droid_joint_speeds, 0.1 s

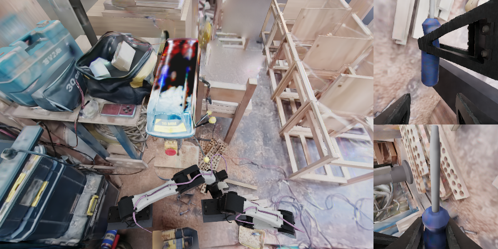R joints -109 197 75 -17 -39 -57, 85 -303 155, 79 35 -51, -50 -14 -86, 19. L joints -70 180 122 -26 27 -1, 94 -251 205, -40 -24 -88, -85 -27 46, 41. Camera -108 -44 1403, 55 -3 -83, -7 -100 0

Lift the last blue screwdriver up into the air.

[-0.06, -0.18, -0.06, -0.03, 0.04, 0.12, 1.00, -0.11, -0.37, -1.09, 0.88, -0.46, -0.08, 0.54]
